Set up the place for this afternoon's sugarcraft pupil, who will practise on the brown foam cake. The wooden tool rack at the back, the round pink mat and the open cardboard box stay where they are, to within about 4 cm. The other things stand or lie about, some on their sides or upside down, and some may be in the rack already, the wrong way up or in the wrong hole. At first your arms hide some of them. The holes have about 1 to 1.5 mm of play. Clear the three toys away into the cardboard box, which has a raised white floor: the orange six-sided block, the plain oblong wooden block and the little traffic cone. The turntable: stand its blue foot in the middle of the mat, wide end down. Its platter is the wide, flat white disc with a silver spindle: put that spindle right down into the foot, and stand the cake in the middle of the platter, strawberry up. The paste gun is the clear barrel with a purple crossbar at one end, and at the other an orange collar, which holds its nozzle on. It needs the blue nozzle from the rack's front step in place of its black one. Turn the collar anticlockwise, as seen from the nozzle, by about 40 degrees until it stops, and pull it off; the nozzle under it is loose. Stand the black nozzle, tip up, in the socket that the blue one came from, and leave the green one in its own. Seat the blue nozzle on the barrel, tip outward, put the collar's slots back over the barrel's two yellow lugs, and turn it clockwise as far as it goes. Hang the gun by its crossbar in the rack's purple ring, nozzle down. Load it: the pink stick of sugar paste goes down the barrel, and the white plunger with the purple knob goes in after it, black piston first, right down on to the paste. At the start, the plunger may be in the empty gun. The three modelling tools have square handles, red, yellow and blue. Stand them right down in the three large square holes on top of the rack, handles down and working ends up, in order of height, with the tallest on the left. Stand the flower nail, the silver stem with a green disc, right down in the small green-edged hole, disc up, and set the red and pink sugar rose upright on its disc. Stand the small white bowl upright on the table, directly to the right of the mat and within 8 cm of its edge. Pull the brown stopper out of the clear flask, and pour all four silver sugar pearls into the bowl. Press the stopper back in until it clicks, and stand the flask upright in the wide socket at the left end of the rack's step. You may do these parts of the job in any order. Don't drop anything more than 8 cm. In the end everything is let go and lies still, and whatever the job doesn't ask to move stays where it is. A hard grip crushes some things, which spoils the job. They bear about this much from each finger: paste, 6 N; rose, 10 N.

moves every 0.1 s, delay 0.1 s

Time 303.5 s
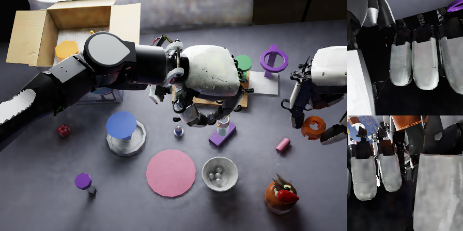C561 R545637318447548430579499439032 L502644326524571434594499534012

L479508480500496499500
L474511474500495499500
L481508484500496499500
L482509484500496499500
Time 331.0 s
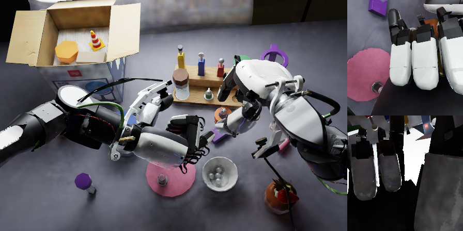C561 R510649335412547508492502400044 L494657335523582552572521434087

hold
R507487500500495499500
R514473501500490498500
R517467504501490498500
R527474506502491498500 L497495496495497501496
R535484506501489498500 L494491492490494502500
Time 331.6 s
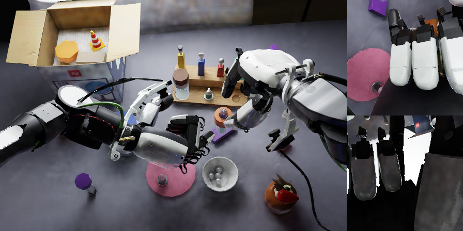C561 R513641334414550495506501400044 L494657335522583551573521435087

R538490505500490498500 L494487491491495502500
R542495506500492497500 L496488491492495502493
R543497505501491497500 L498489491491495503493
R541499504501491499500 L500489491491495502495
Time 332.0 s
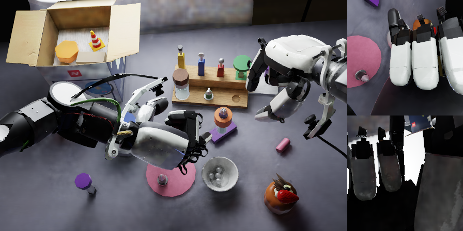C561 R526638334418554482521500402044 L492653332516590540578514439084

R541497505501490500500 L502488493491494502493
R544498504500489497500 L504489493490494503495
R541496505501490497500 L505489494492495502500
R525497505501495499500 L509488494490494502490
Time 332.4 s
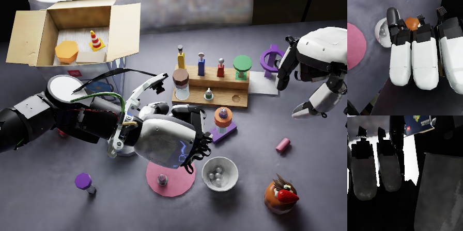C561 R541637334423556470536500407044 L493649329509596527583508444078

R511499503 L512489493487492503490
L516487496487492503485
L517488497487492503489
L519490499487492503486
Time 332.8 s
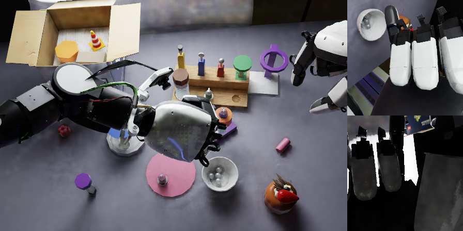C561 R546636335424557469538501408044 L496645327501600508589503454065

L520492500486492504490
L520495503486492504487
L519497507487492503491
L517500509487492503495
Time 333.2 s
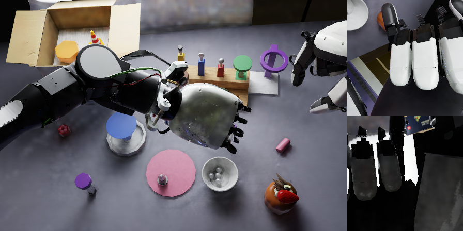C561 R546636335424557469538501408044 L503643326496599486594499465050

L516502511486491504500
L513505513487491504500
L511507513489493503500
L507506510491495502500
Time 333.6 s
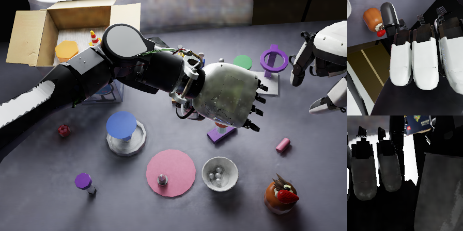C561 R546637335424557469538501408044 L509644329494594466597498477048

L504506508493496502500
L502506507494497502500
L501506506495497502500
L501506506495496501500
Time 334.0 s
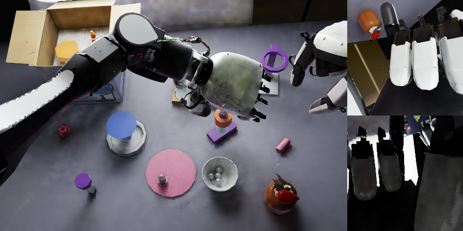C561 R546637335424557469538501408044 L511646332493590458598500482048

L501507506495496501500
L501507505495497502500
L501504503497499501500
L500502501
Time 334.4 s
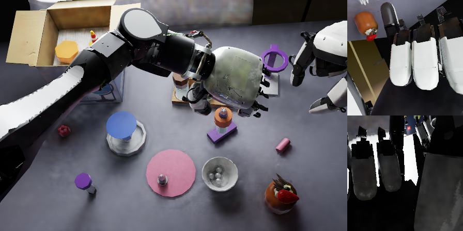C561 R546637335424557469538501408044 L511648334493587452599500487048

hold
hold
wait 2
L500507500
L500513500500501500500
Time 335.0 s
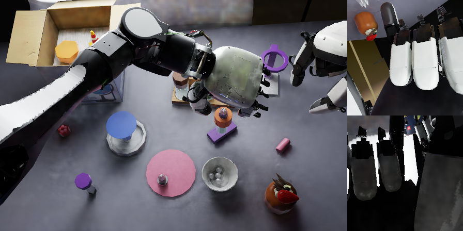C561 R546637335424557469538501408044 L511648334494587451599500487048

L499518500
L499519499499501501500
L500511500
L500506500
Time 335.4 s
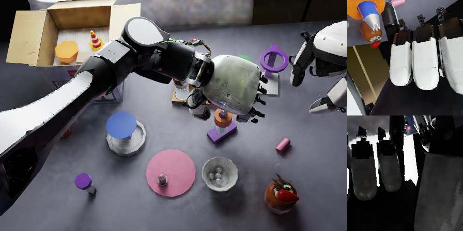C561 R546637335424557469538501408044 L510654334492587451599501485048

L501503500
L501502500500501500476
L500501499500501500476
L501500499500500500483
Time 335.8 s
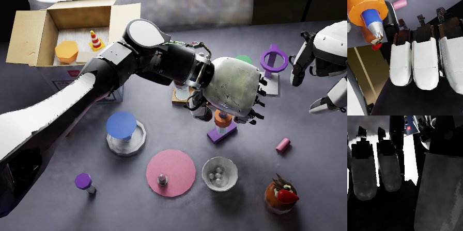C561 R546637335424557469538501408044 L511655334492587451599501485036

L501500499500500500493
L501500499500500500494
L500500499500500500494
L499497500500500500504
L498493501
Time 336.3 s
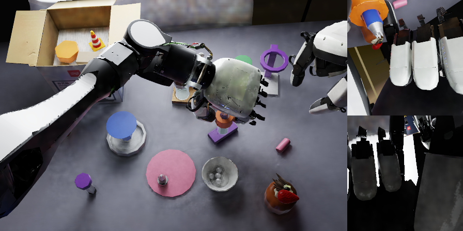C561 R546637335424557469538501408044 L511655334492587451599501484032

L498487501
L499480502
L500484502
L501492501
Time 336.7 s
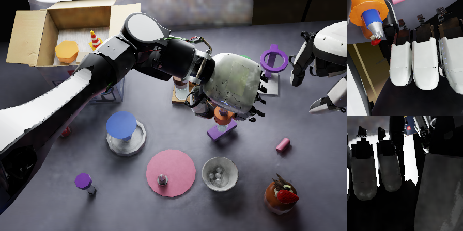C561 R546637335424557469538501408044 L511651334492587451599501485032

L500498500
hold
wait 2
R499498499496507502500 L500494501496496494500
R498496498493514504500 L500488500492493488500
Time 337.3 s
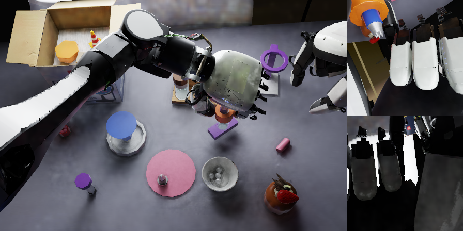C561 R545637335423556469537499407044 L511650334493586450599499485032

R498494498494516505506 L499485501490491485500
R500493498495517505506 L496485503490491485500
R502493497495517505507 L497486502490491485500
R502493497496518506507 L499486501490491485500
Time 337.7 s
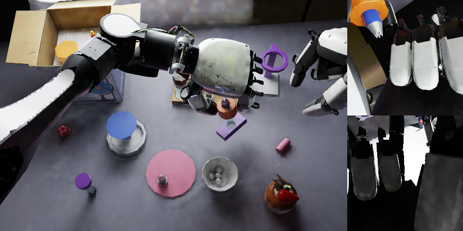C561 R544635334414547481517491402046 L512644333515578439598479497032

R503492497498518506508 L499485501490491485500
R504493496498518507507 L499485501490491485500
R504493495499517508510 L499485500490491485500
R504493496500517508509 L500485499490492485500
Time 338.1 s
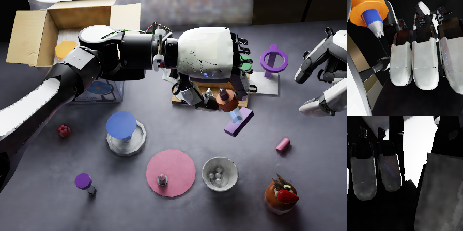C561 R544632333407537502493488401050 L512638334538563432591460514032

R504493495502516508510 L500485499490492485500
R504493494503516509508 L500485500490492485500
R504493494504515509511 L500485499490492485500
R504493494505514510509 L500485499490491485500
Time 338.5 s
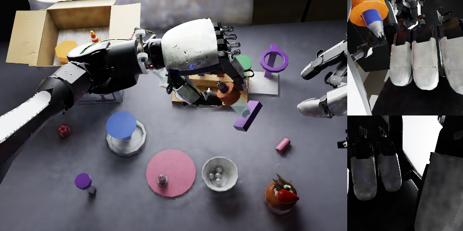C561 R544629332406523524473487405057 L512632334557543430579446531032

R502493494506512511512 L501485498489491485500
R502494493506511512510 L501485498489492485500
R500495494507508513512 L501485498489492485500
R499496495508505514510 L501484498490492484500
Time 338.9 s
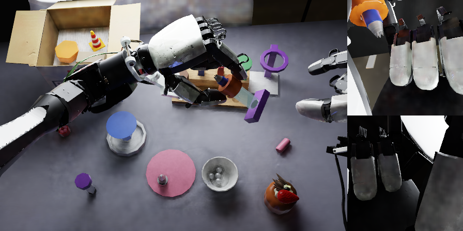C561 R545625331409502541459489409065 L512626334572520434562438548032

R496498496507502514508 L501484497490492484500
R494501496507499515506 L501484497490493484500
R492502497507497515500 L501484497489493484500
R493504498507497515500 L501484497489492484500
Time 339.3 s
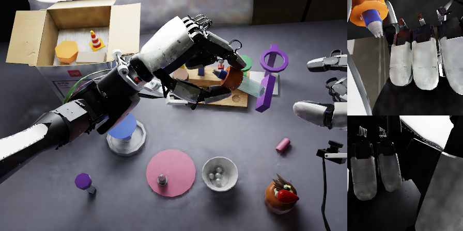C561 R542622329412476541460490409070 L512620334581495442542435564032

R495503500504498509500 L501490497494496491500
R494504500504497509500 L501495496498500496500
R492501500506495513500 L500498499
R491503500506495514500
